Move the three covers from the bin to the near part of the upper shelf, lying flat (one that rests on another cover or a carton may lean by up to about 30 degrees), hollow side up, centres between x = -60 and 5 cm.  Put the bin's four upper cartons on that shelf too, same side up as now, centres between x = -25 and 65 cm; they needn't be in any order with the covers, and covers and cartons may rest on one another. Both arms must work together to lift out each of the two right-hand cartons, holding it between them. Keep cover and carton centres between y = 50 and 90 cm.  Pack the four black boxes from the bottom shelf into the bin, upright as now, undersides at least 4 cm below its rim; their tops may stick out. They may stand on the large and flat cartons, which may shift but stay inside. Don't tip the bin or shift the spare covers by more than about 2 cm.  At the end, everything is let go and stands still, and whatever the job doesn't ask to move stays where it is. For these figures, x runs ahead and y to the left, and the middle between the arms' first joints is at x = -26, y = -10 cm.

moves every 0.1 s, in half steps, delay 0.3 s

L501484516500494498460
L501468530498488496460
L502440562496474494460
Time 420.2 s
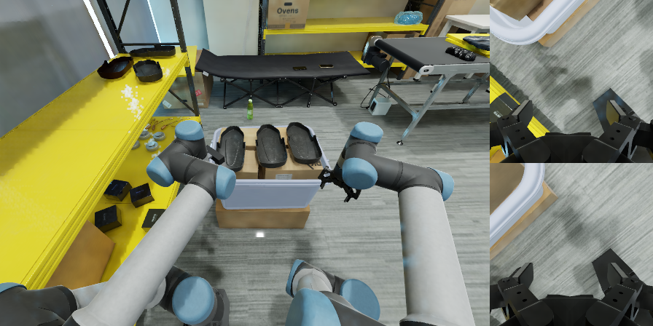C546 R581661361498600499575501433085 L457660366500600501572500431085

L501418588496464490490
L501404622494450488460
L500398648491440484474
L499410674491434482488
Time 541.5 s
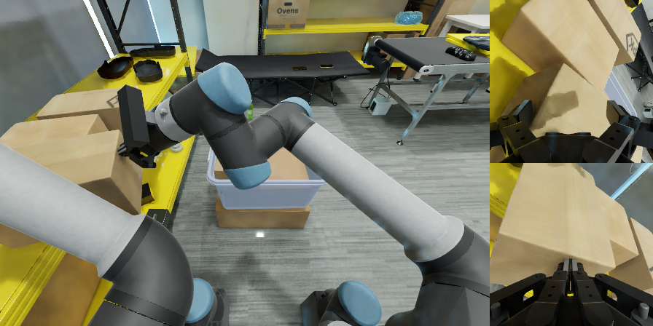C546 R430573332416553514479445580001 L369567318514571569555437554085

R342518452498494508499 L358506464
R376526459498496506499 L393514472
R405534466 L421520479
R433542473 L449528486
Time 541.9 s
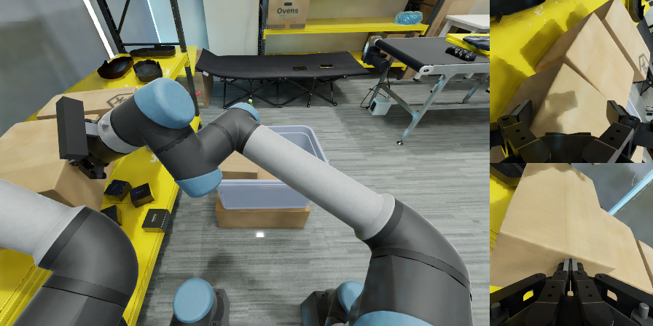C546 R404574325414549511479445581001 L343568312513570570556437553085

R453546480 L468532491
R469550483 L484536495
R479554485 L494540496
R486544489 L500530498
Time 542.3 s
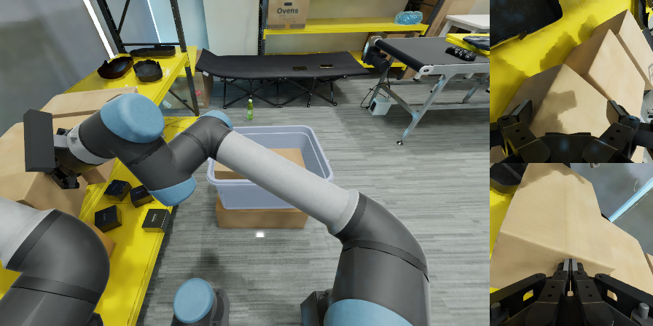C546 R392577322413548511479445581001 L331571309512570571556437553085

R490534490 L506518498
R492522490 L508506500
R494516490 L510498500
R494512490 L510494500
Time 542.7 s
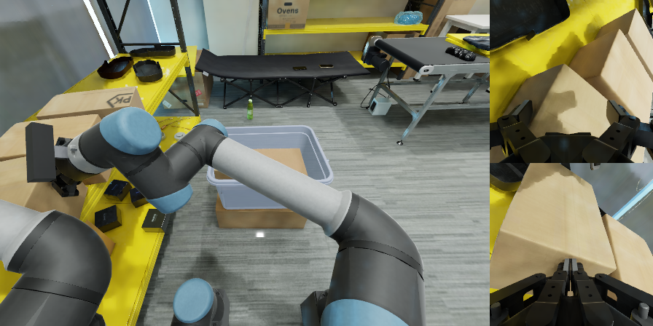C546 R390582321412547510480444581001 L329577309512570571556436553085

R494510490 L510494500
R494510490 L510492498
R494508490 L510492498
R494508490 L510492498
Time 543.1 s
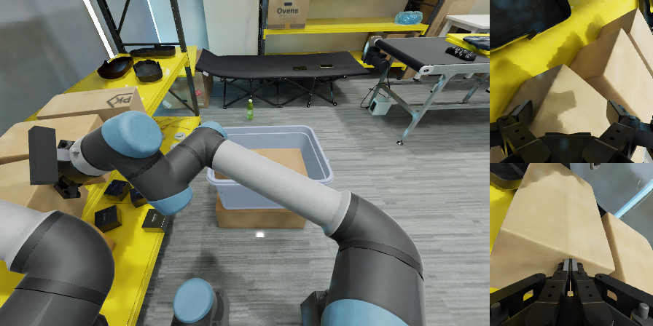C546 R390583321412547510480444581001 L329578309512570571556436553085

R494510490 L510492500
R494510490 L510492500
R494510490 L510492500
R494508490 L510492500
R494508490 L510492500
R504508496 L498494496
R514506499 L488496492
R532498503 L478488495504500502500
R548490504 L472482499508500504500
R576476509500502498499 L471456519522500509500
R601466512 L472430539535500513500
R626474547500508494499 L486412561543500514500
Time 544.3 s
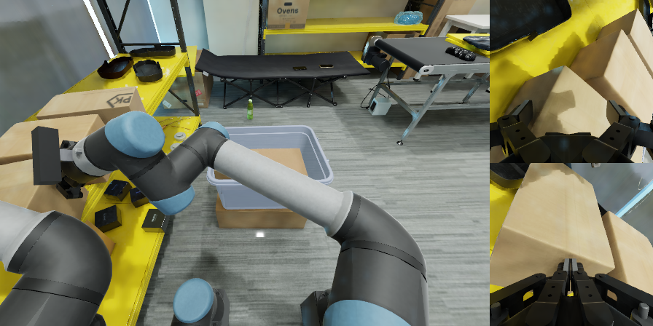C546 R391583322412547510479445581001 L328577308512569571556436552085

R645486580498512490499 L499400576547502516500
R659500616498516488499 L550418590535504515500
R666512638497520486499 L598440600521508513500
R670518651497520484499 L642462611508512512500
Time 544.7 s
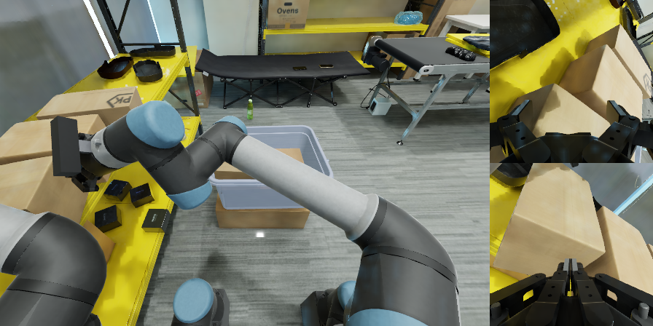C546 R402580324413548511480445581001 L324571313510561579559433545085

R672520657495522484499 L675476617498514512500
R672526661495522482499 L693486623494514512500
R670530661495522482499 L701490624490514512500
R664540660495522482499 L705492624490514512500
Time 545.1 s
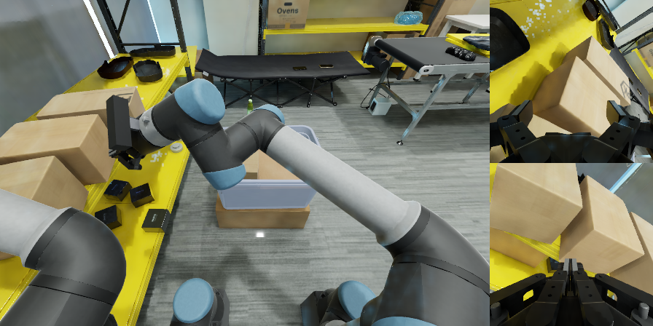C546 R419580338416552516483446583001 L331563323509552585563431536085

R656550658495522482499 L707494624490514510500
R646566656495524484499 L707494624490514510500
R636580655495524484499 L707494624490514510500
R626598651495524482499 L705496622490514510500
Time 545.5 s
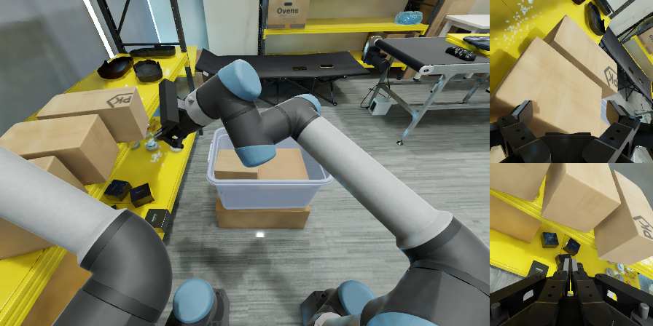C546 R442583360423559524487449585001 L356562340512556582569436533085

R616614650495524482499 L705496622490514510500
R604632646495524482499 L697506620490516512500
R594650644495524480499 L689514621490516512500
R582666643495524480499 L677532619490516512500
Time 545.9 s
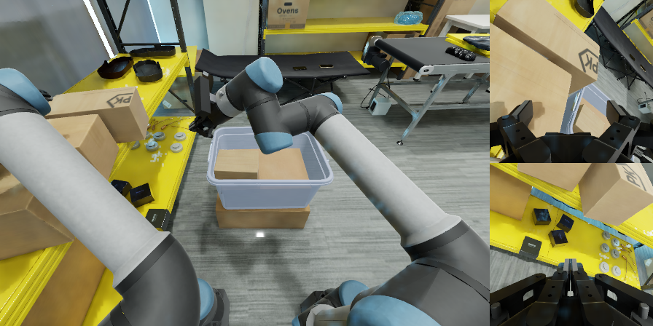C546 R457590376429564529492451587001 L378562354515560579573439532085

R574678641495526480499 L665548620490516510500
R570688639495526480499 L651568618490516510500
R566692640495526480499 L639586619490516510500
R563696638495526480499 L623608617490516512500
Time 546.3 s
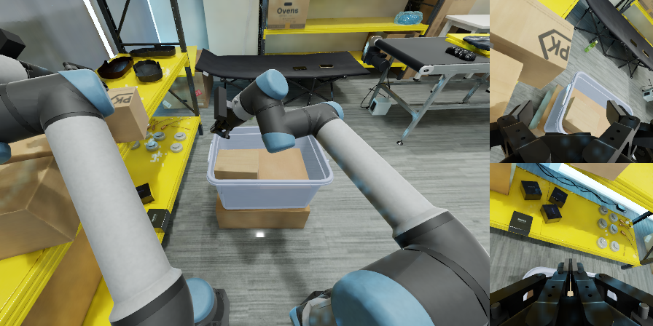C546 R469606394437570535497453588001 L401563370517564575578444530085

R561698634495526480499 L611626618488516512500
R555694618495524482499 L595648616488518512500
R546690600495522484499 L583666617488518512500
R535666571496518488499 L573680617486518513500
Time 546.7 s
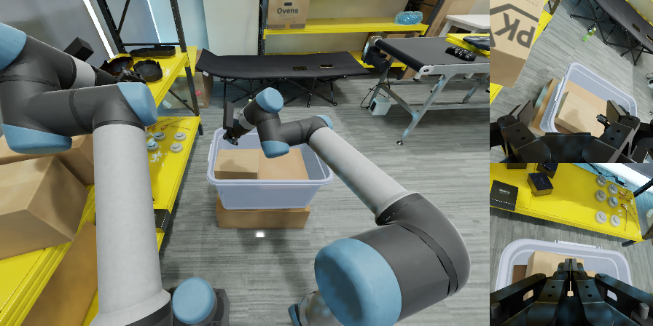C546 R477627411447575540503455589001 L419572384520568570582449527085

R524644547496514490499 L567690617486518513500
R515604527498510492499 L563696616486518513500
R509568514498506496499 L561700616486518513500
R504542506 L559702616486518513500
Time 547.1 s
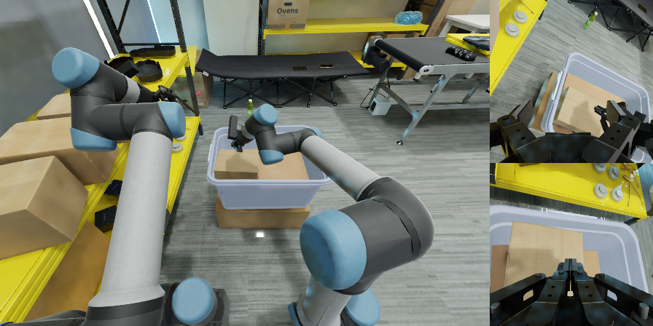C546 R483651425457579543508456589001 L432593401521574564587455522085

R502524502 L557702616486518513500
R500516500 L556702614486518513500
R500512500 L556704614486520513500
R500508500 L548696598488518510500
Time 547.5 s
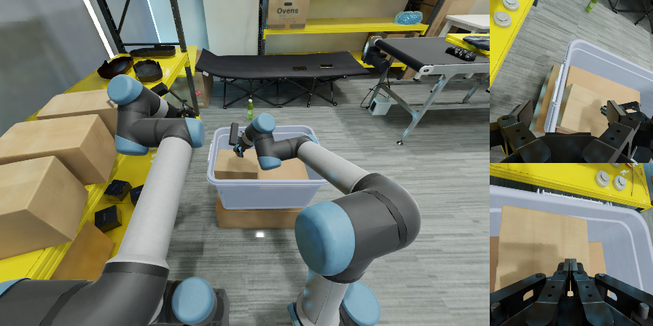C546 R485660428460580544510456589001 L438614413522578559590460519085

R500506500 L541690584488518510500
L528664559490514508500
L520640539492512506500
L511598524496508504500
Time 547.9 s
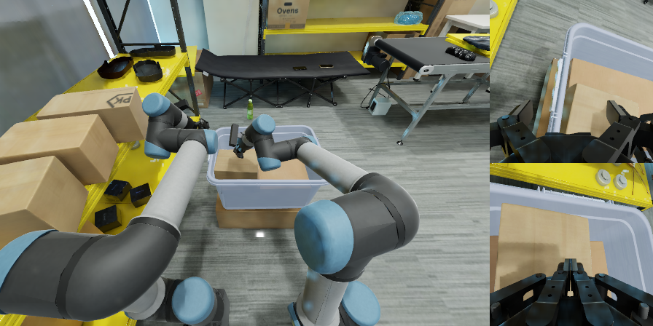C546 R485662428460581544511457589001 L446641428523583552593466513085

L504562512
L502534506
L500516504
L500508502
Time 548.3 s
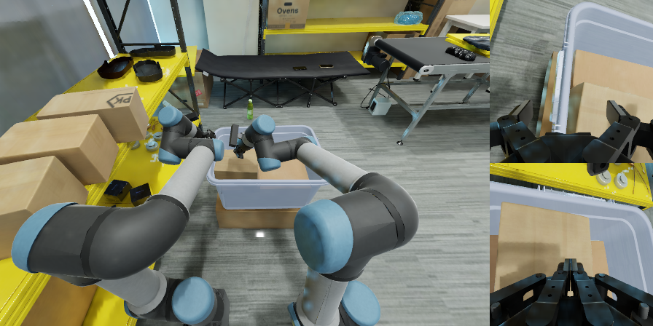C546 R485662428460581544511457590001 L449658434523585547595469509085

hold
hold
hold
hold
